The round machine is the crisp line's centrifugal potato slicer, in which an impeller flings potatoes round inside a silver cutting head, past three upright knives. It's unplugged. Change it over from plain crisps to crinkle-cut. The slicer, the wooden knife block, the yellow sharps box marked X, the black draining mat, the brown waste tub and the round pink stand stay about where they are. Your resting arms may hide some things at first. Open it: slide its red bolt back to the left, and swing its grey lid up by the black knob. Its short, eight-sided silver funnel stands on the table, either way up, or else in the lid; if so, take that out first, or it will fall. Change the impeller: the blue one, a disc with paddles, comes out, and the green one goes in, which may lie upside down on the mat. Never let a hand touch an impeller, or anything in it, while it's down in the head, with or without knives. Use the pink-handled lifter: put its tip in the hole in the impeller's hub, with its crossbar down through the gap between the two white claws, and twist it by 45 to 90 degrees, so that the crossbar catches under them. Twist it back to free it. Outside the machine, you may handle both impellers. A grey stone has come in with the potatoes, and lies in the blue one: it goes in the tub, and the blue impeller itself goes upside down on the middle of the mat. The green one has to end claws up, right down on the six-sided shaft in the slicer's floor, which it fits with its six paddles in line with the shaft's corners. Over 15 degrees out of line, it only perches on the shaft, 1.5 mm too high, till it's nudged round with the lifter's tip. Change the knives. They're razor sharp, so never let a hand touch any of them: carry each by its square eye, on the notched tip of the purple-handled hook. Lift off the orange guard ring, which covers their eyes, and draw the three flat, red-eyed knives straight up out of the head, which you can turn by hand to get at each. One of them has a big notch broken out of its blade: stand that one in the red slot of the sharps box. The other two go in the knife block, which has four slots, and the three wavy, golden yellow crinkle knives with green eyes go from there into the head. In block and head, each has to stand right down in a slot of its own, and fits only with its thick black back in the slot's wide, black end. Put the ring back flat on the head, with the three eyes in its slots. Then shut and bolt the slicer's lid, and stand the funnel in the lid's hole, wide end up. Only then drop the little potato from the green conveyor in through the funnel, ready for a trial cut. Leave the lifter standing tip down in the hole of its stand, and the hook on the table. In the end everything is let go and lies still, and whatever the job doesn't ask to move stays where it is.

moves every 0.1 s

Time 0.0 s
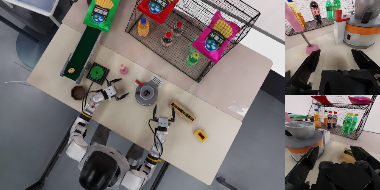C585 R529796264514519597599490488082e504792175 L477809291585528544544508411082e415790230

R496497502498494500500
R493494505495488499500
R486488509491477498500
R480483512488469498500
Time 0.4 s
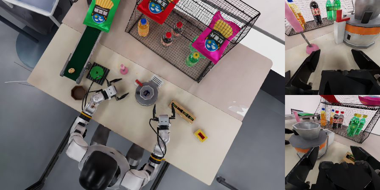C585 R526793266496525597599486507082e510789178 L477809291585528544544508411082e415790230

R477482512486465499500
R476486511484464500500
R477488510483465500500
R479488509482465500500
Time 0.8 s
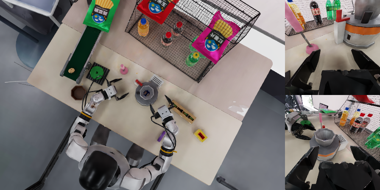C585 R517785271457542580585487552082e523779190 L477809291585528544544508411082e415790230

R479489510483467500500
R480492511484468500500
R481502511489480500500
R484513512493491500500
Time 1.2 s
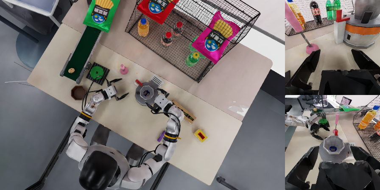C585 R508783276434552554562498578082e526767205 L477809291585528544544508411082e415790230

R491511507
R499501505
R503495503
R503494503
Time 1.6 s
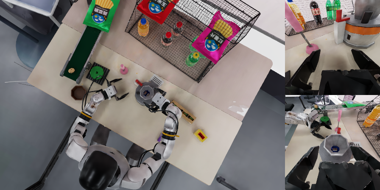C585 R506786276433554551561500579082e524768207 L477809291585528544544508411082e415790230

R503494503
R503493503
R503494503
R502495502
R502497501
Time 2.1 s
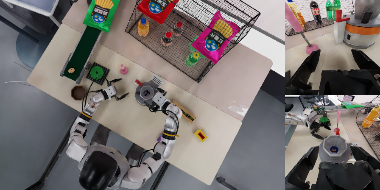C585 R507785277434553552561499579082e524767207 L477809291585528544544508411082e415790230

hold
hold
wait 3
R496504503
R492506506500501500500
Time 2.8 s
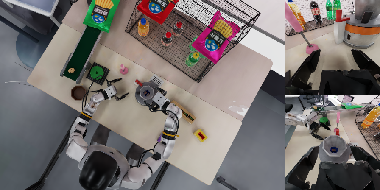C585 R506785277434553553562498579082e524767207 L477809291585528544544508411082e415790230

R490508508
R492508506
R493509505
R493508504
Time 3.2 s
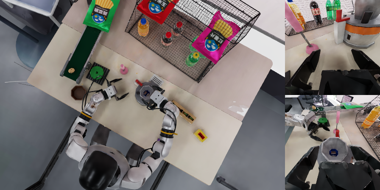C585 R504787280434553554563498578082e522768209 L477809291585528544544508411082e415790230

R493507504
R493507504
R494506504
R495505502
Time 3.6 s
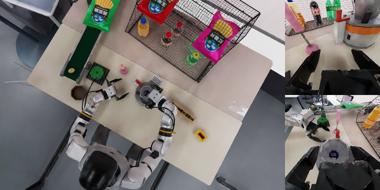C585 R502788281434553554563498578082e521768210 L477809291585528544544508411082e415790230

R497503501
R498503500
R498503499
R498502499500499500460
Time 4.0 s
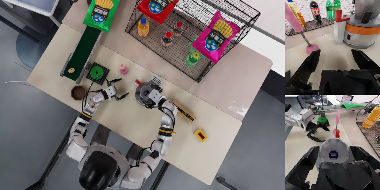C585 R502789281434553554563498578077e521768210 L477809291585528544544508411082e415790230

R497502500500499500460
R498502500500500500460
R498502500500500500460
R498502500500500500460
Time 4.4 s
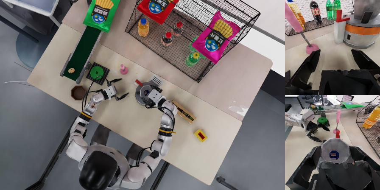C585 R502789281434553554562498578072e521768210 L477809291585528544544508411082e415790230

R498502500
R499502500
R499502500
R499502500
R499502500
R499502500
R499501500
R499502500
R499502500
hold
R499502500
hold
R499502500
R499498500
R499495500
R499488500
R499481499
R497478491
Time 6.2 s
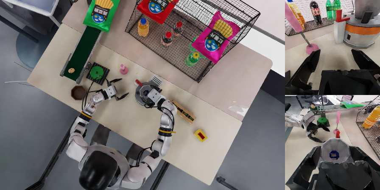C585 R502787281435554554563498578072e522768209 L477809291585528544544508411082e415790230

R495478484501502501490
R492484472501503501490
R490490466501505501490
R487492461502504501490
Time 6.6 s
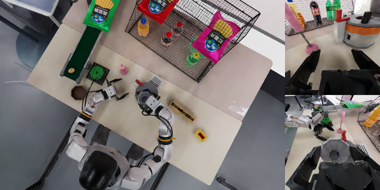C585 R498785271437555555566499575072e524773201 L477809291585528544544508411082e415790230

R491490476503503501490
R494494476503503501490
R495500472502503501490
R493505463501503501490
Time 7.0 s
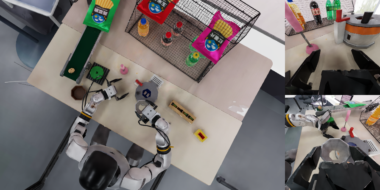C585 R495786260438554558568500573072e524778191 L477809291585528544544508411082e415790230

R494507464
R495510465
R496514465502501499490
R498506479
